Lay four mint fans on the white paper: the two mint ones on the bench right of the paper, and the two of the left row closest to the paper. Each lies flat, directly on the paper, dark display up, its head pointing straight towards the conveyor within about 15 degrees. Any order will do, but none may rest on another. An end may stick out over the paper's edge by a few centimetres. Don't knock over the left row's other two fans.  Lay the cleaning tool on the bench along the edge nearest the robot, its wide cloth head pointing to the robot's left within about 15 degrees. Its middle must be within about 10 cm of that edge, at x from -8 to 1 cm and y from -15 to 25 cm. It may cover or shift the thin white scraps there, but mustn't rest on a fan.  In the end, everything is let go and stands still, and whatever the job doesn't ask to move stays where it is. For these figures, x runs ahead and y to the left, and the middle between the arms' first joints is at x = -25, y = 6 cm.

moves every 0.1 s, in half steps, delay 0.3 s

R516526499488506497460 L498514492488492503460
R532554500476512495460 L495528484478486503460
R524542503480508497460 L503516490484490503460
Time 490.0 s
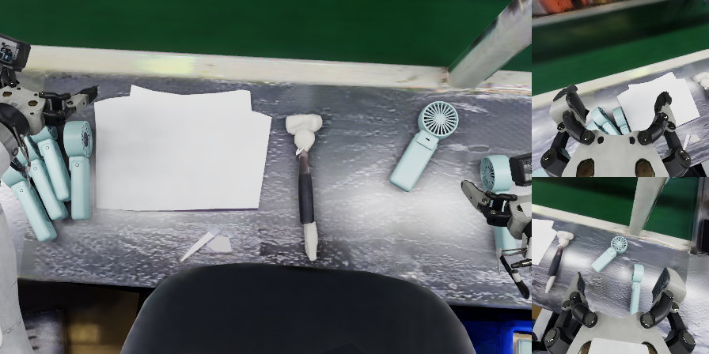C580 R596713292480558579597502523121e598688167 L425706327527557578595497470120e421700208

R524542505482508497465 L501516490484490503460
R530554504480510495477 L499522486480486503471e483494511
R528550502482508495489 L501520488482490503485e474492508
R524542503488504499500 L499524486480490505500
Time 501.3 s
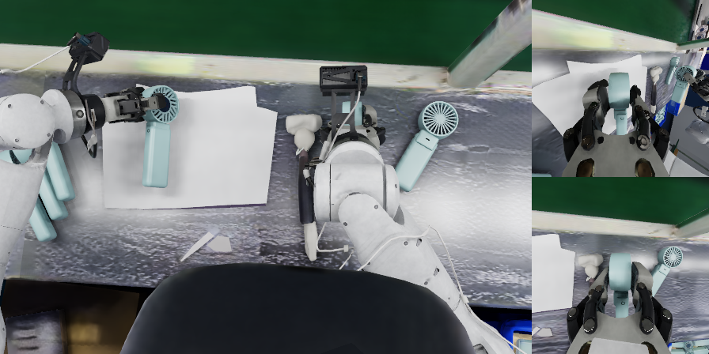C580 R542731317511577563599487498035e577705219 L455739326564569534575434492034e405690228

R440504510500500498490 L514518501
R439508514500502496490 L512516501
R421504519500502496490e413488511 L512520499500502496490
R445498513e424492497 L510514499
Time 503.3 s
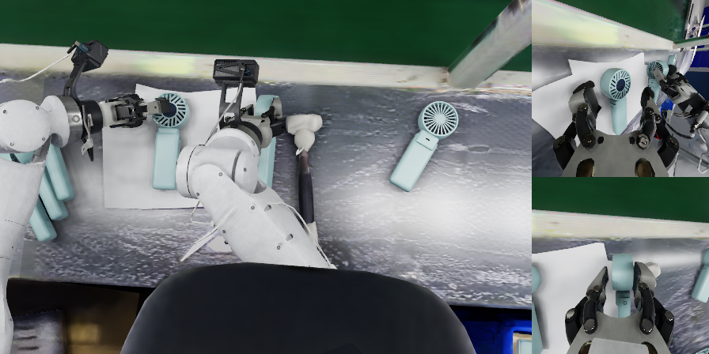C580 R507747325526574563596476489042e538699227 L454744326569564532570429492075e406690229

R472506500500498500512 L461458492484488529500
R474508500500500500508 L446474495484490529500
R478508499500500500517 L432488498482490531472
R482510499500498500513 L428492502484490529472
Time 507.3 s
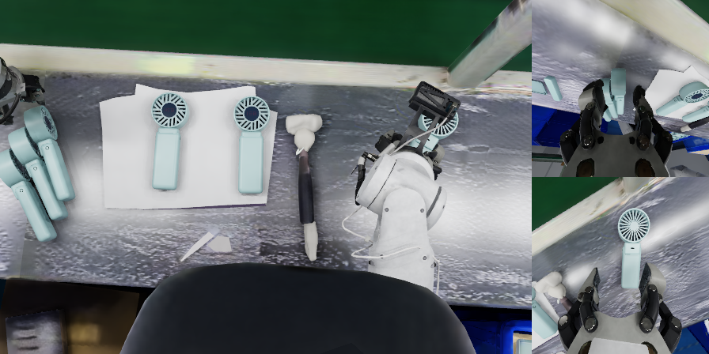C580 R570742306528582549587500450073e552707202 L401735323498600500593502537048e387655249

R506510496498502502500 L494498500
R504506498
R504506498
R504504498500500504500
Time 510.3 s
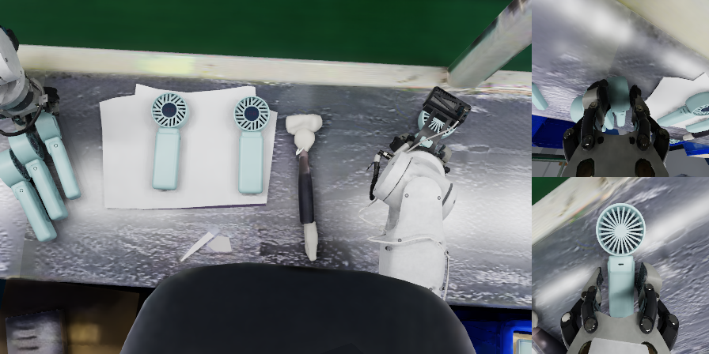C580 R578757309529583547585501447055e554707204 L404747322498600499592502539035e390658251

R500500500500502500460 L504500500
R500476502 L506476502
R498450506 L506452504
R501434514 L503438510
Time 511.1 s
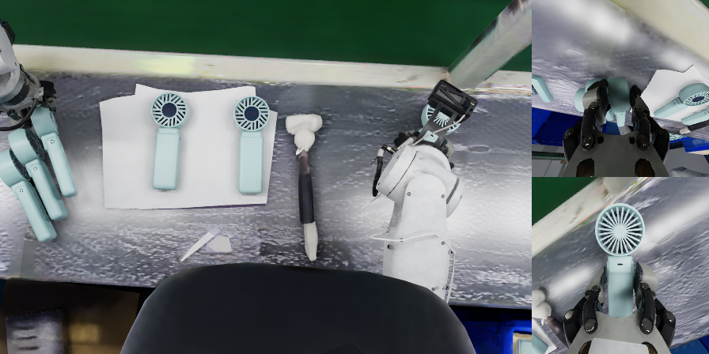C580 R578749309529584546585501447048e555707206 L406738322498600499592503538035e388655251

R500496502
R500496502
R502498502
R502498502
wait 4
R476480503505496516490 L522500501503508486490
R452462503510492529490 L544500499506516472490
R468470500507496520490 L530500498505510480490
R468474498505496520490 L528500498503510482490
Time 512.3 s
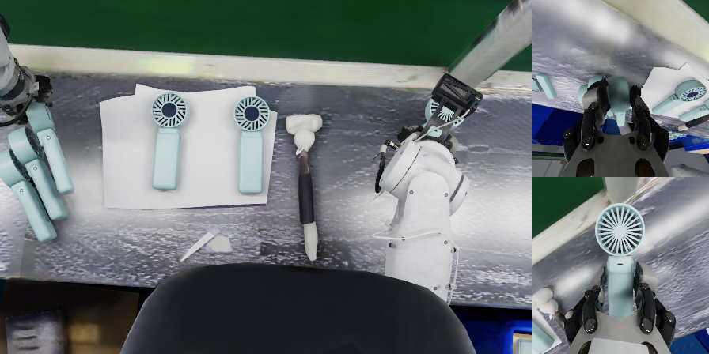C580 R577744310527584548585503447048e555707207 L406735323499600500593501537035e387653250

R452466499506492530490 L542498501506514474490
R466472498505496522490 L528500502505510482490
R466472500507496522490 L526500500505510480490
R448464499508492530490 L542498501506516472490
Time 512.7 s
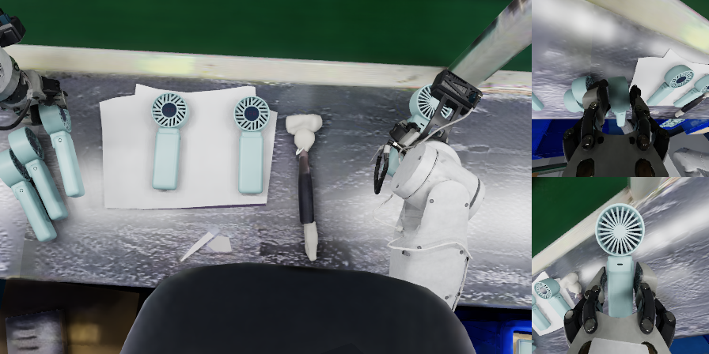C580 R569738311510584553586520453048e553707206 L414735322516599502595484527035e386654248

R464474498505496520490 L528500500503510482490
R464476500505496522490e514502493 L532502500503510480490
R448472501508494532490e519504491 L548500501506516470490
R440470500510492533490 L552502501508518467490
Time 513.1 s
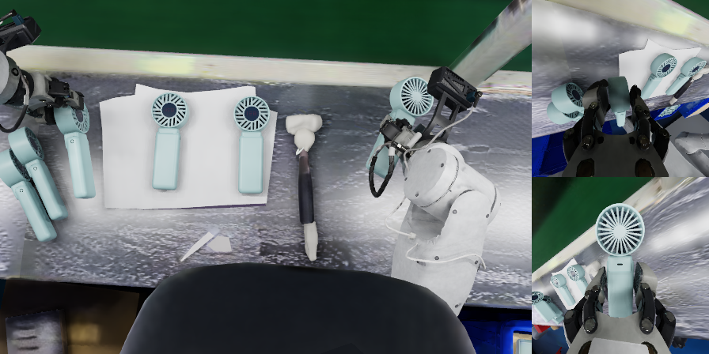C580 R560731312493581558583537458048e551707206 L420735322531595503593468517035e386656247

R436474498510492533490 L552504499506516468490
R432480498510492535490e501500482 L554508499506518466490
R430484500510492535490e511502479 L554514499506518466490
R432494498508490532490 L548532501506514472490
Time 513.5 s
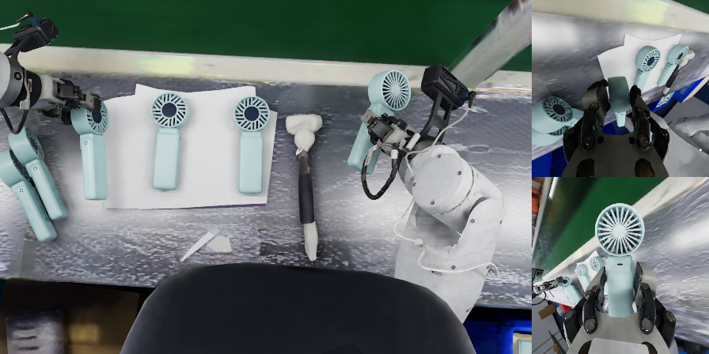C580 R551726313476575562576554464048e552707205 L427736322547588503588453506035e387658247

R426494499508490534490 L542548501505512476490
R456498499503496522490e507500486 L526534500501506486490
R458500497503496522490e517502485 L516526501500500492490
R442498498508492528490 L512528503502500494490
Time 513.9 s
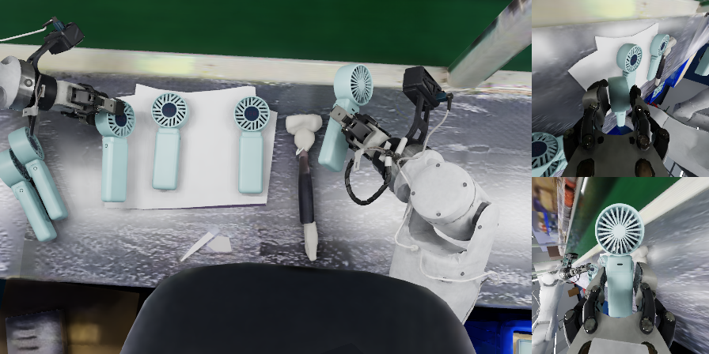C580 R534721313452559565560576476048e551707202 L438740322567574499573433491035e394665251

R454502497503494520490 L512522501e519502515
R454500499503494522490e498498492 L506510500500500498514e507494512
R440492502508492530490e498498492 L498506500500502502512
R456502495503494520490 L498504500498500502510
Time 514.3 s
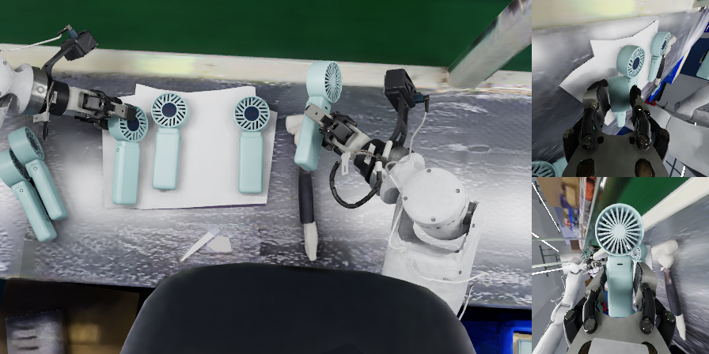C580 R524720314440546565547586483048e550707200 L442746322572569498569428489035e400669254

R454500497503494522490
R436490500508492532490
R454498499503496522490e506500498
R460498500503496520490e514504499 L500500500500500498515
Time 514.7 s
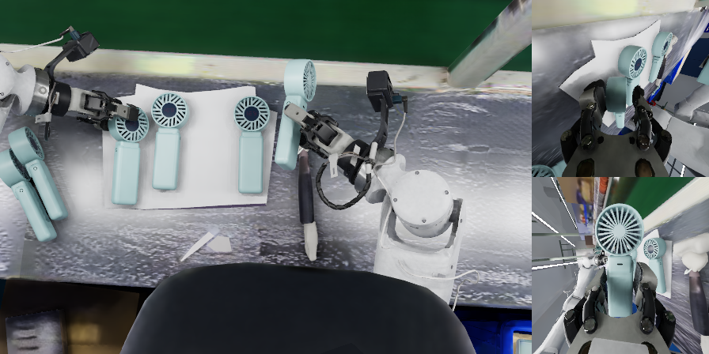C580 R514718314431533564534593489048e549706199 L441747322571570497569429490045e400668255

R448498499507492524490 L494500500500500500515
R440496500506492526490 L484502501500500500522
R448494501503494524490 L478500501500500500514
R460494500503496520490e513504509 L470496504500498500512
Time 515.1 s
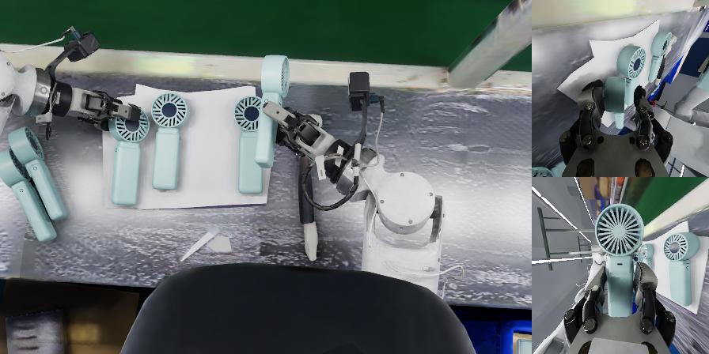C580 R504716314424517562517598495048e548706199 L442747322572569497569428489054e401668255

R468496502503496516490e523506509 L466492506500498500506
R480502497502496508490 L472464504502496498500
R486500499 L482438503502494494500
R492498500 L486438501502496494500e457466481
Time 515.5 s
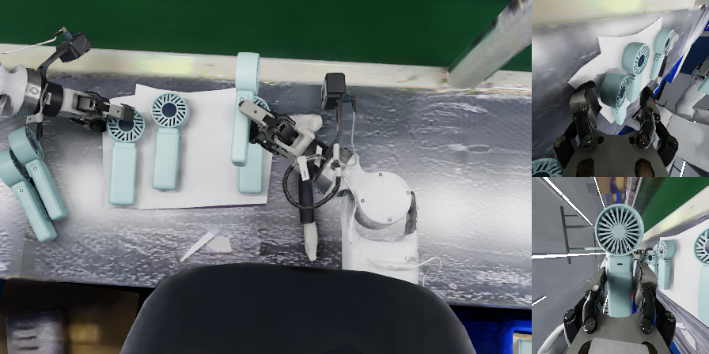C580 R494715315420502560502600499048e547706201 L437747322572569496569428489074e400667255

R494498500e518504503 L495450490501490484500e456476469
Re524504503 L501454480501482476500
R500504498 L522472465500478472500
L545482457502480470500
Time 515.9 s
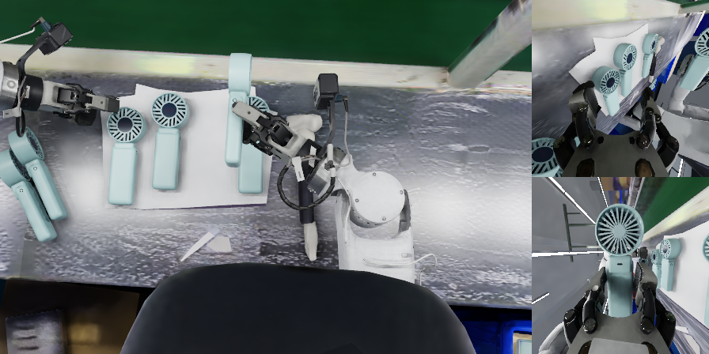C580 R492715315419499559499600500048e548706201 L435737322576565500565424491076e394664251

L538496464499490482500
L536502466499490486500
L550496471503486480500
Re516502503 L556502459501488480500
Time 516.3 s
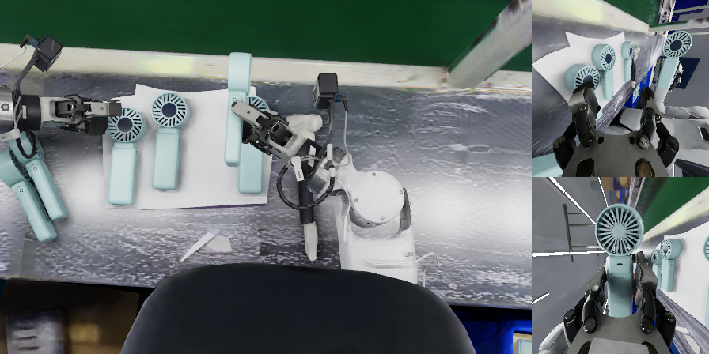C580 R492715315419499559499600500048e551707202 L441731317586549512550413498076e386663241

Re518502503 L556498459499488480500
L558492460501486478500
L556494461501486478500
L554482461499488480500
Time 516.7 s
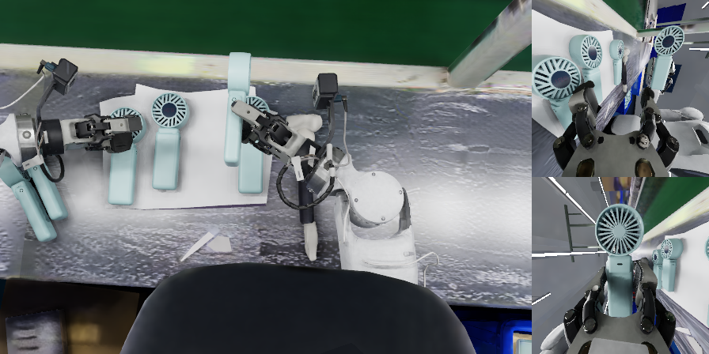C580 R492715315419499559499600500048e552707202 L451731311590537521538408500076e383664235

L552470463499488482500
L554462465501488480500e494506464
L532478474501492488500e498508474
L531478478501492488500
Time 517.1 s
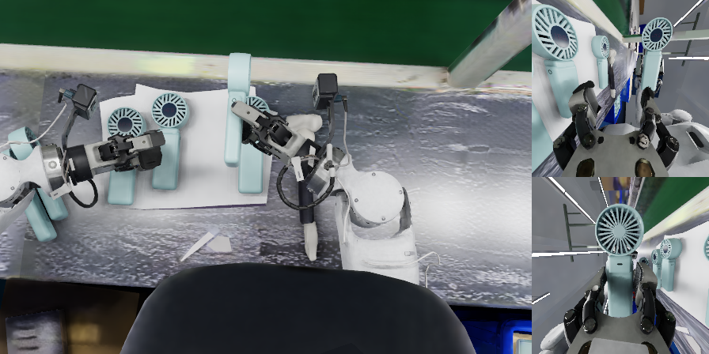C580 R492715315419499559499600500048e553707202 L463728304592523531524403503076e382665229

L535470480501492486500
L537470476499494486500
L529478480499494490500
L521482485502494494500
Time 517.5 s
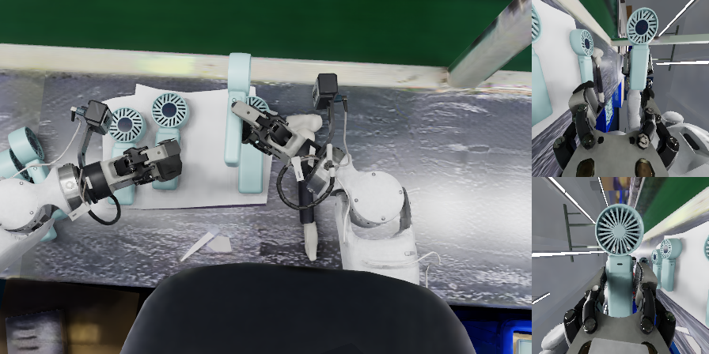C580 R492715315419499559499600500048e553707202 L471722299592513538513401503076e381666224

L517486487502496494500
L513488489500496494500
L511492491
Re510502503 L509492491500498498500
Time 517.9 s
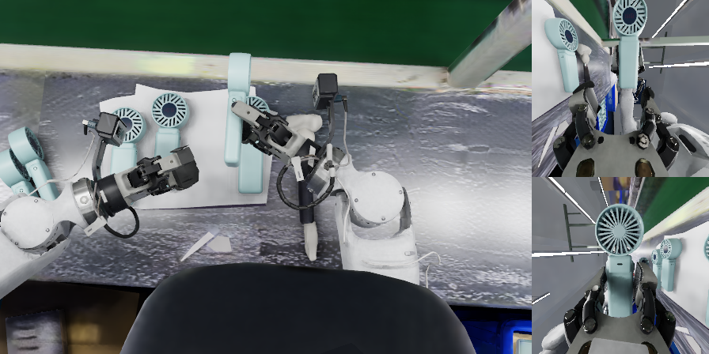C580 R492715315419499559499600500048e553707202 L477718296591506542506400503076e381666222

Re510502503 L508494496500498498500
L508494496500498498500
L508494496502498498500
L508494494500498496500
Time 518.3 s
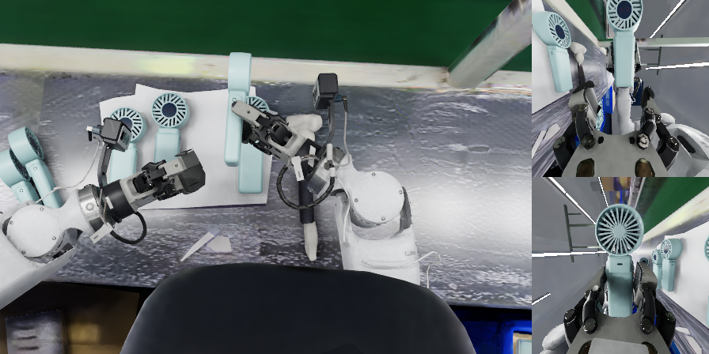C580 R492715315419499559499600500048e554707202 L479716294590504544503400503076e381666221

L504498496
hold
hold
hold
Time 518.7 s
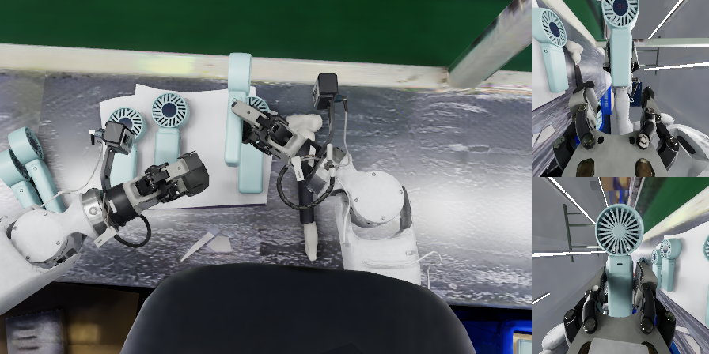C580 R492715315419500559499600500048e554707202 L481715293589502545501400503076e381667220

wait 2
L521498511
L541496520502502502500
L552494523
L550496525
L541498520
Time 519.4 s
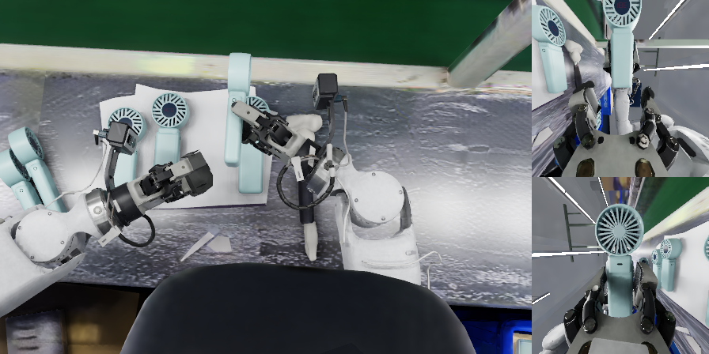C580 R492715315419499559499600500048e555707202 L483715294589502545501400503076e382668221

L535498518
L519502511500500500460
L506502504500500500460
L498504500500500502460
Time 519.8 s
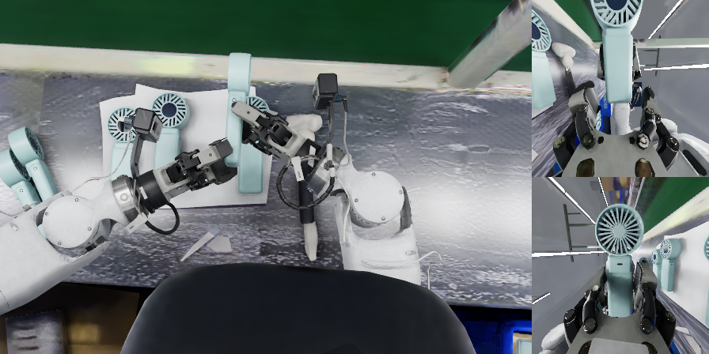C580 R492715315419499559499600500048e555707202 L492714298590502544501400502076e386674224

L500500500500500500460
L500500500500500500460
L500502500500500500460
R500500500502500500525
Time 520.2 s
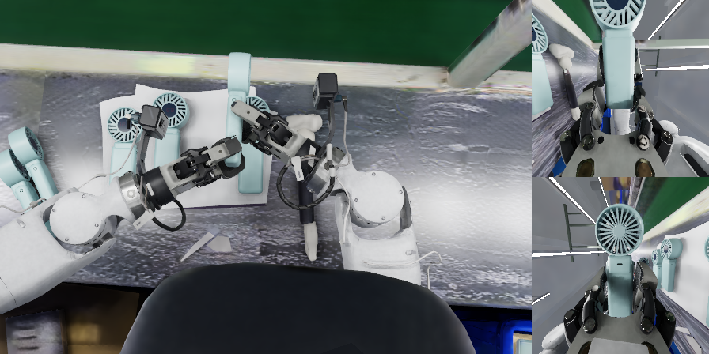C580 R492715315419499559499600500048e555707202 L494714299590502544501400503048e388675225

R502500498502500500525
R502500498500500500522
R500502500500500500506
R525506484500498496500 L475502489500500506490
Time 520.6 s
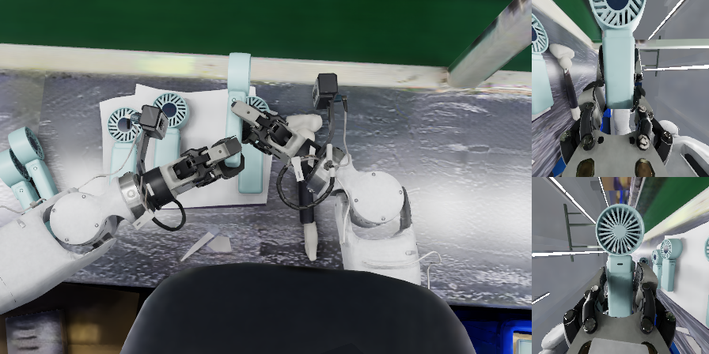C580 R492715315419499559499600500058e555707202 L494714299590502544501400503048e388675225

R552508469500498492500 L449504479501500510490
R550508473500500492500 L451504483501500510490
R533514476499500480488 L471510488501498520490
R525520476500498468488 L481514489504498532490e479470487
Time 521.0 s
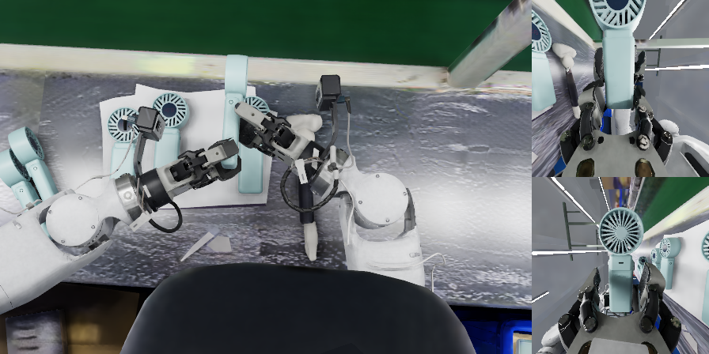C580 R495715313419500558501600501071e556708201 L491714298590504544503400503048e386673224

R521520477502498462492 L485516489504500536490
R517520479502498462500 L492514493504498536490
R513518477502498462500 L496514494504498536490
R513520479502498462500 L498512494504500536490
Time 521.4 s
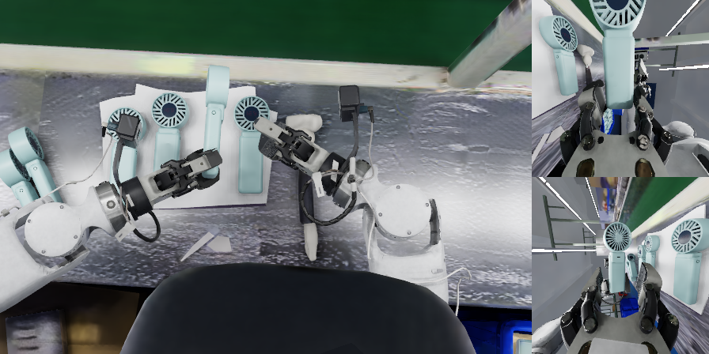C580 R503719308420515558518598500061e563708196 L485718295587520545521402502048e381666222

R513520479502498462500 L496514492502500538490
R513520479500498462500 L498514492504500536490
R511520479500498462500 L498512492504500536490
R511518479502496462500 L498514492502500536490
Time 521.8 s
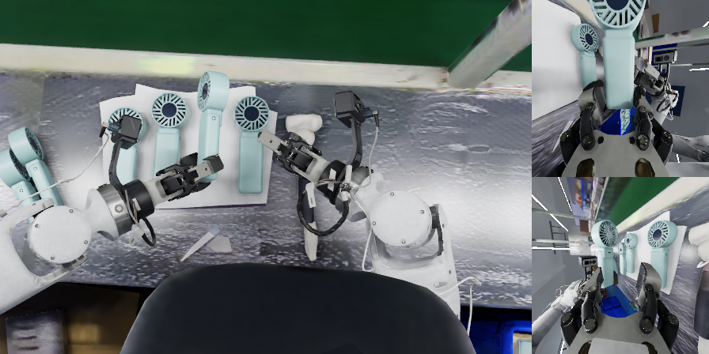C580 R507723305427536558545589501061e569707194 L483722294578542547547412501048e379662222

R511516479502496464500 L502512494504500536490
R513518479502496464500 L502514494504500536490
R513518479502496462500 L504514492504500534490
R513518479500496462500 L504516494504500534490e523534519
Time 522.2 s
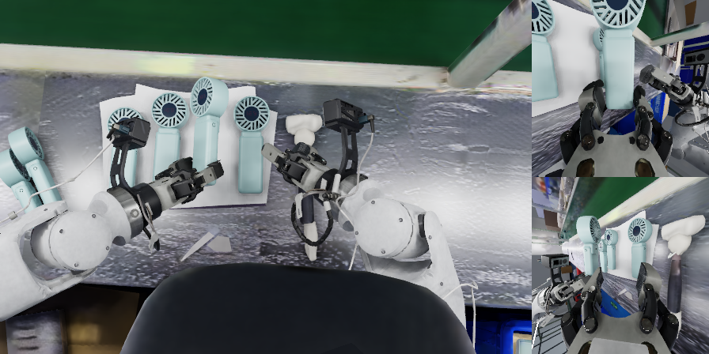C580 R511728301440556557568573500061e575707195 L481726293563561549570428500048e379662224

R511518479500496462500 L504518492502500536490e530538524
R513520479502496462500 L502518492502498536490
R513522477502496462500e501500516 L504518494504500534490
R515524477500496462500e489504511 L502524494504508526490
